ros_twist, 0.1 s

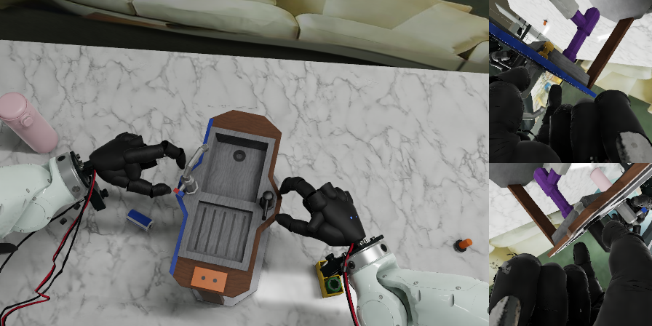R 408 -78 266, 5 99 -10, -100 6 5, 33, tips 12 -127 190, 10 -167 187, -10 -138 116, 10 -132 107, 20 -121 92. L 443 118 260, -38 -90 -21, 92 -40 2, 35, tips -7 132 193, -3 177 198, -10 135 108, 3 134 100, 19 124 93. Camera 168 -31 1122, 34 3 -94, 8 -100 0

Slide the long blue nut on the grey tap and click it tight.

right_twist: {linear: {x: 0.011, y: 0.005, z: 0.077}, angular: {x: -0.42, y: -0.27, z: 0.51}}
right_gripper: {position: 0.035}
right_thumb: {thumb_x: 0.000, thumb_y: 0.000, thumb_z: 0.000}
right_index: {index_x: 0.000, index_y: 0.000, index_z: 0.000}
right_middle: {middle_x: 0.000, middle_y: 0.000, middle_z: 0.000}
right_ring: {ring_x: 0.000, ring_y: 0.000, ring_z: 0.000}
right_little: {little_x: 0.000, little_y: 0.000, little_z: 0.000}
left_twist: {linear: {x: 0.011, y: 0.087, z: -0.081}, angular: {x: 0.58, y: -0.32, z: -0.04}}
left_gripper: {position: 0.037}
left_thumb: {thumb_x: 0.000, thumb_y: 0.000, thumb_z: 0.000}
left_index: {index_x: 0.000, index_y: 0.000, index_z: 0.000}
left_middle: {middle_x: 0.000, middle_y: 0.000, middle_z: 0.000}
left_ring: {ring_x: 0.000, ring_y: 0.000, ring_z: 0.000}
left_little: {little_x: 0.000, little_y: 0.000, little_z: 0.000}
